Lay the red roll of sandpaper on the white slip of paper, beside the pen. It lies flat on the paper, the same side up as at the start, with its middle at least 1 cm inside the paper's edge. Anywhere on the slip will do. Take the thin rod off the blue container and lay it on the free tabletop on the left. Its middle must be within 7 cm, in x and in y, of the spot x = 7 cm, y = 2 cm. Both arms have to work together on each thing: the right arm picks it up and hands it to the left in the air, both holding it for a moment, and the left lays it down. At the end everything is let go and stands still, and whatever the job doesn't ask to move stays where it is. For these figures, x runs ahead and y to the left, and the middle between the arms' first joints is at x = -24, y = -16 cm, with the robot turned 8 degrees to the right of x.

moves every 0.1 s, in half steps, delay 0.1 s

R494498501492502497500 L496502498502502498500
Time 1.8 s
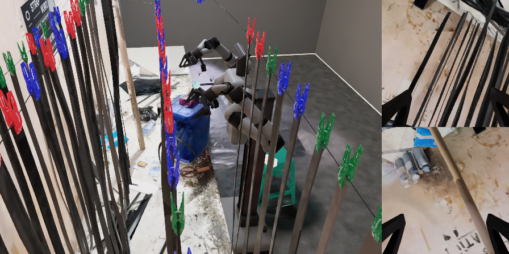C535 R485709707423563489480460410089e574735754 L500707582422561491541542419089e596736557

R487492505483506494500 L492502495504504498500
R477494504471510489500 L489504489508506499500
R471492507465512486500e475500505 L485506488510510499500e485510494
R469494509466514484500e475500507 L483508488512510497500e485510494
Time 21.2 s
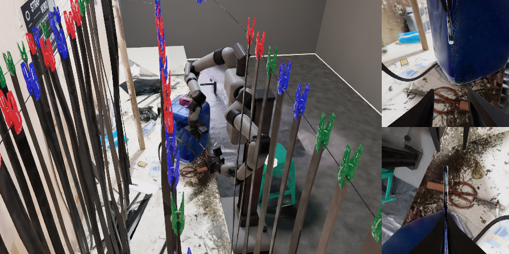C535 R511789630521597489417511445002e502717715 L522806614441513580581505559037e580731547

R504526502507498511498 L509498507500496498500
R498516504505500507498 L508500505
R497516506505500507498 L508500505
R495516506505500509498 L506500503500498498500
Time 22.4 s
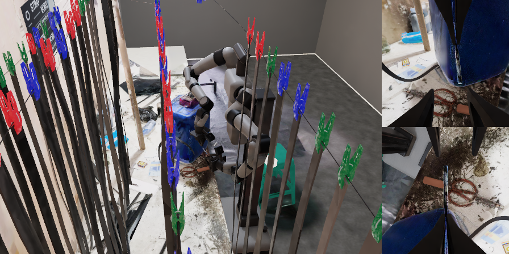C535 R515796629510599496420505440002e500719708 L523804615438513577578504562037e579730547

R491504507
R491504507
R493504505
R496504504
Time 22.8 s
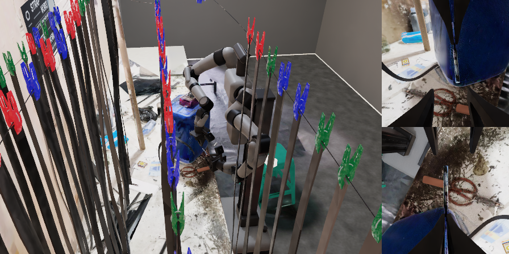C535 R515796630509599496420505440002e500719708 L524804615438513577578504563037e579730547

hold
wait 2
L495500511
L490500521
L487498523
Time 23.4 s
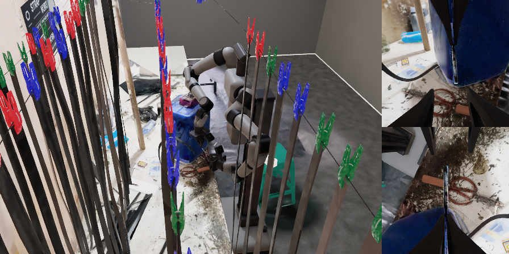C535 R514797630509600496420505441002e500719708 L523804617437513577577503563037e580731547

L490498521
L490498517
L492498515
L493498511
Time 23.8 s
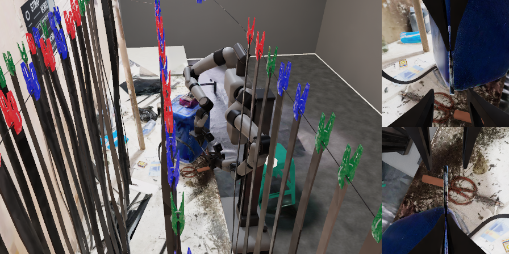C535 R514797630509600496420505441002e500719708 L522804620437513576577502563037e581732548

L493498511
L493498511
L493498509e494500501
L495498508e492500501
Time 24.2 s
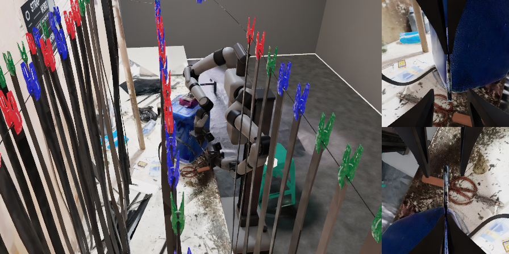C535 R514797630509600496420505441002e500719708 L522804623437513577577501563037e582733548

L488498499498502502463
L487498495498500504463
L494502495498500502478
hold
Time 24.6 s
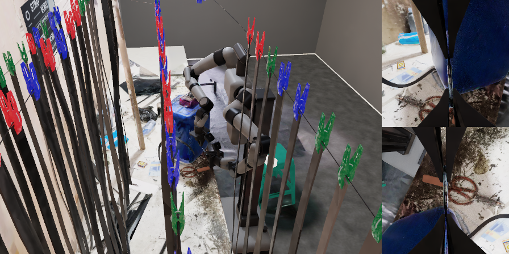C535 R515797630509600497420505440002e500719708 L521804623437513577578502563004e581733548

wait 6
R502500500500500500525
R502500500500500500525
R500498500500500500519
hold
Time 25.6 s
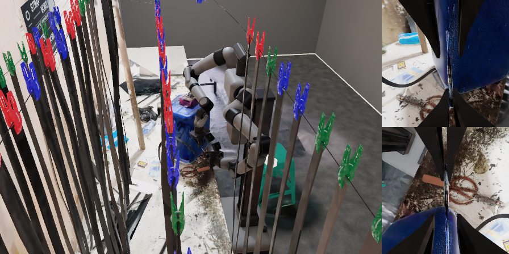C535 R515797630509600497420505441026e500719708 L521804623437513577578503563004e581733548

hold
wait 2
R497490506
R491480511
R477460524
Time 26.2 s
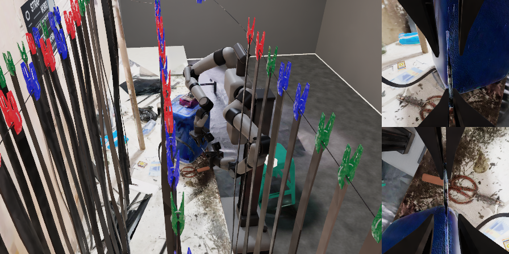C535 R513796632508600497419505441026e501717709 L521804623437513577578503563004e581733548

R470444531
R479460524
R510506517487500507500 L502522486494502497497
R543540511473500511500 L503542472489504495497
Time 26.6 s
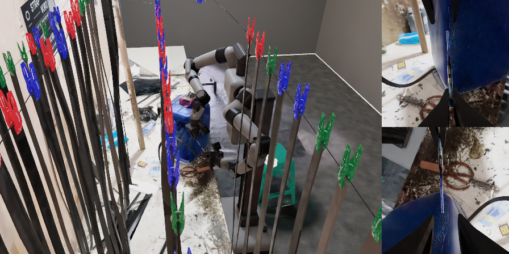C535 R508789635504600494419500442026e503712716 L521805623438514577578503562004e581734548

R547536511479498506500 L503536474490502495497
R540530516481508504500e529534543 L498530478492500497497
R537524510471514509500e540542555 L497534474492502497497
R560536523470522501506 L496540467490502497497
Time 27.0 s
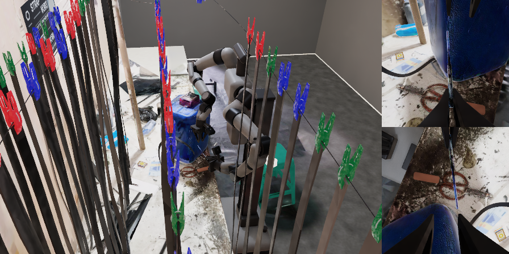C535 R515795637497598479418486445026e508719724 L522811619440520578580504560004e581734549

R550536524474528499506 L493532471490502497497
R533522508474530499505 L493526475492502497497
R530520501476530495500 L493524473492502497497
R520522500479532494500e553544530 L491524475492500497497
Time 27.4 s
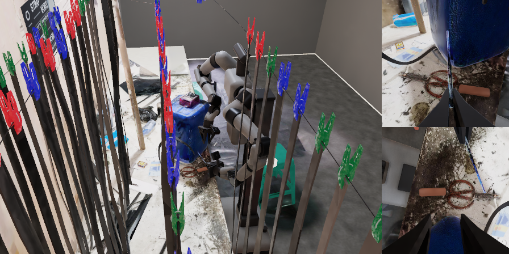C535 R525802641491592462408477468032e521732736 L522818613442526578581506558004e582736549

R508520497478534496500e550540524 L490522477492500497497
R507522493479534492500 L490522477492500497497
R505524490479534490500 L490522477492502497497
R505526487479532488506 L490520477492502497497
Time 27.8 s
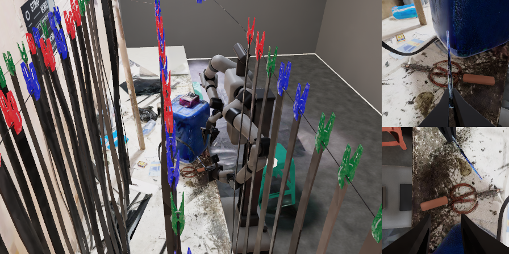C535 R524805639483586452403475491032e530740740 L521822609444530577582507557004e582737549

R506530485481532486506 L488520477492500497497
R504534480480532484506 L488520477492500497497
R508542479480530482500 L488520477492500497497
R511548477480528480500 L489518475492502497497
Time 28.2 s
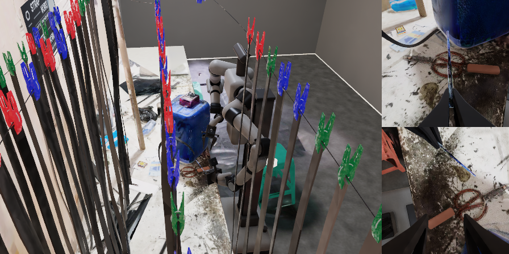C535 R523810635478580445402485516039e540750740 L519825605445534576583508556004e582737550

R509552473480526480500 L489518475492502497497
R505554472478526480500e568550483 L489518475492500497497
R503554472476528479500e572548482 L488518477492500497497
R508562485474526479500 L487520474492500495497
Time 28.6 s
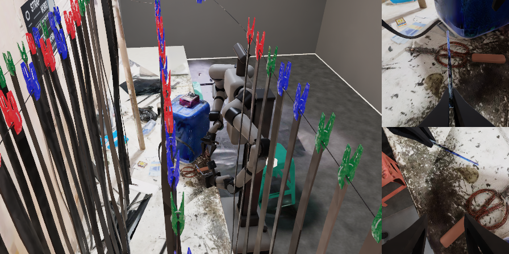C535 R522820631477575438406500535040e550758738 L518829601447539575584509554004e581738550

R505570494474522479500 L483522470490502495497
R492572515475524487500 L479522468489502495497
R491568525477526491500e565518493 L479520468489502495497
R502544518485518494500e559514492 L484512478494500497497
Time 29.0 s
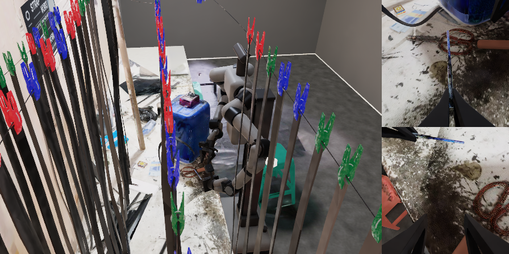C535 R519834632470564429416518551040e561763736 L515834596450547573585510552004e581739550

R518538520488518499500 L484514478494500497497
R516530522487522505500 L486516478492500495497
R507534531493522507500 L484514478492500495497
R510522523495524510500e564510481 L484512478492500495497
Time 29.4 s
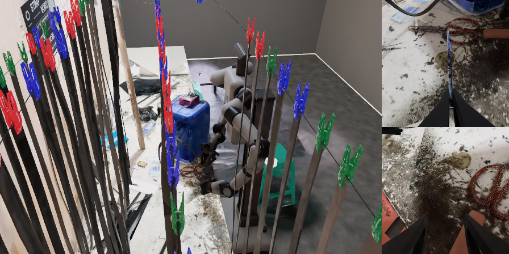C535 R521840636462559429422521559040e571765735 L513836593452550572586509551004e580740551

R506510521496530514500e575510474 L486516476492500495497
R513506509497522508500 L492512483494500497497
R518498504498518504500 L492510485494500497497
R506498515501520508500 L493510487
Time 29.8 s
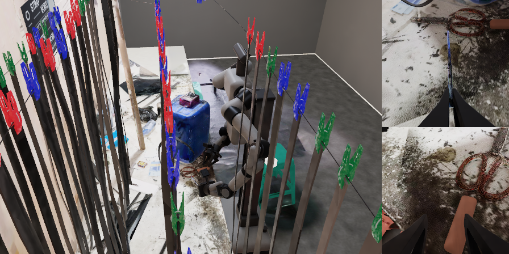C535 R523843640447555435432518571040e581766731 L511838589453554570586509550004e580740551

R502494514501524510500e551502475 L494510483494500495497
R507500509499516506500e547502475 L495508487
R511498507498514504500 L495506489e506506503
R507494509500514504500 L495508489496500498497
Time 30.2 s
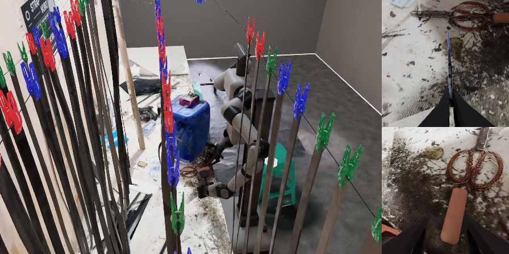C535 R525843642437553443441515579040e589766728 L510839587455556569586509550004e579741551

R498494514501516506500 L497510490
R499496506500510504500 L506508499
L504506500
L504504498
